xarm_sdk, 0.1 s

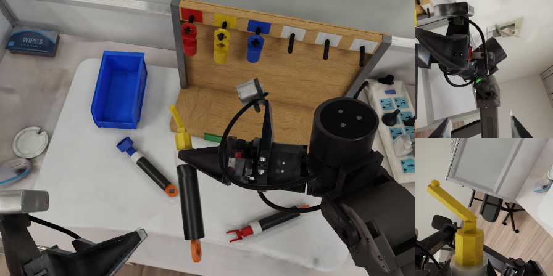R 281 53 383, 1 98 -20, 36 -19 -91, 26. L 158 83 447, 66 -75 7, -20 -9 98, 50. Camera 120 1 817, 40 8 -91, 19 -98 0
right.set_servo_cartesian([281.1, 53.2, 383.4, -102.5, -21.1, 3.9])
right.set_gripper_position(249)
left.set_servo_cartesian([158.3, 83.2, 447.2, 86.0, -12.2, 42.1])
left.set_gripper_position(483)

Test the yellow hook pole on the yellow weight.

right.set_servo_cartesian([268.0, 53.3, 416.3, -95.5, -17.0, 2.4])
right.set_gripper_position(0)
left.set_servo_cartesian([158.4, 83.5, 447.4, 86.0, -12.2, 42.1])
left.set_gripper_position(487)
